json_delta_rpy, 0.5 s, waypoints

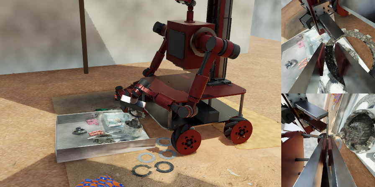R 366 -61 169, -7 98 -20, 25 -18 -95, 3. L 396 -25 187, -12 -73 -67, -85 42 -30, 18. Camera 949 1676 952, -32 -88 -34, -94 34 0

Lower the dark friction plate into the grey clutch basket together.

{"right": {"position": {"x": 8.1, "y": -0.9, "z": -29.7}, "rotation": {"roll": 0.1, "pitch": -2.6, "yaw": 0.0}, "grip": 0.00}, "left": {"position": {"x": 7.6, "y": -0.9, "z": -28.6}, "rotation": {"roll": -0.1, "pitch": -2.5, "yaw": -0.1}, "grip": 0.00}}
